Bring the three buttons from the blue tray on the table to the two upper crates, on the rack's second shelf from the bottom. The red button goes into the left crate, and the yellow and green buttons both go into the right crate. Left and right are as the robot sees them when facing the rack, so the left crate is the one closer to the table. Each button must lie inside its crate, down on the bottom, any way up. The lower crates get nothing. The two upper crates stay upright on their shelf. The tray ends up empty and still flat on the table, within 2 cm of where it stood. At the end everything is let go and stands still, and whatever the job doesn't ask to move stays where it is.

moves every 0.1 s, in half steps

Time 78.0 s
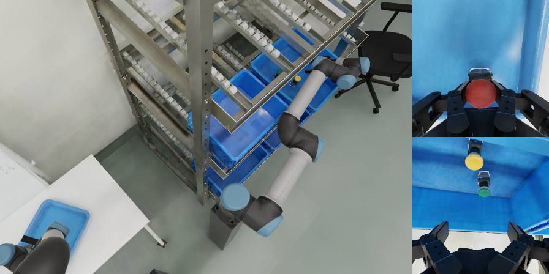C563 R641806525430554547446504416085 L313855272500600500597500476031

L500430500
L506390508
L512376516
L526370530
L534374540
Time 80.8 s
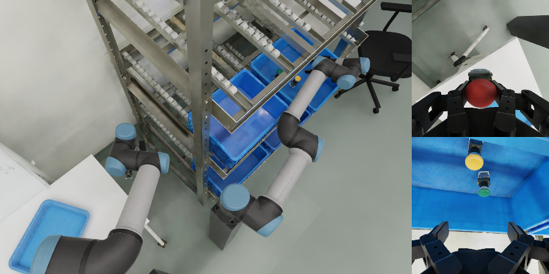C563 R641806525430554547446504416085 L416803364480597483520487403031

L739450527493560511490
L733450506494558512490
L723450486495556514490
L710452471497554512490
L692456457497550510490
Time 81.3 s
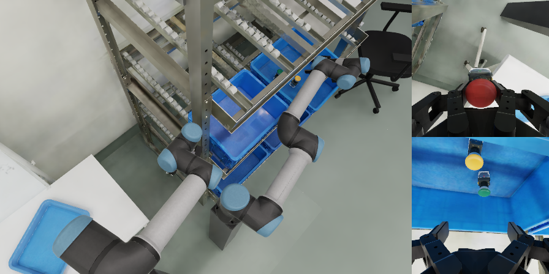C563 R641806525430554547446504416085 L467793363465593492477483404031

L674458450499548508490
L654462444499542508490
L631466444501538507490
L608470446501532507490
L584476455502526506490
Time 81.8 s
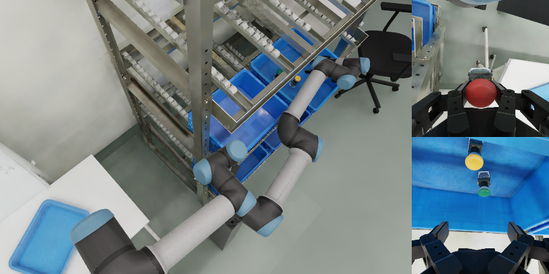C563 R641806525430554547446504416085 L498786351458591503450480415031

L561480465501518504490
L536488477500510503490
L515492491
L503496498
hold
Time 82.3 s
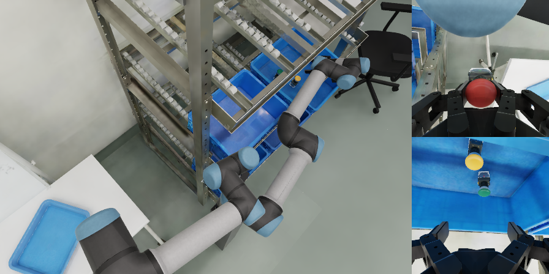C563 R641806525430554547446504416085 L504784348457590506446479419031

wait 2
L509504518503504500490
L536512566508514501490
L573528633516526505490
L602544692526536510490
L613560729531542517490
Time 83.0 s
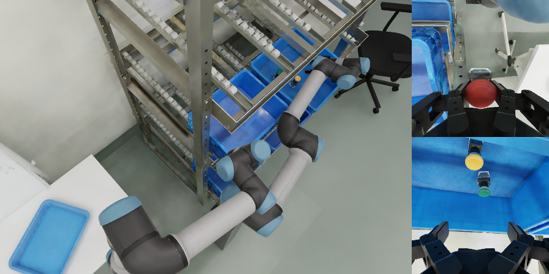C563 R641806525430554547446504416085 L518789372456587524433486427031

L610572739532542521490
L596580727530538525490
L578580698527532525490
L554570653523524523490
L529548596515514516490
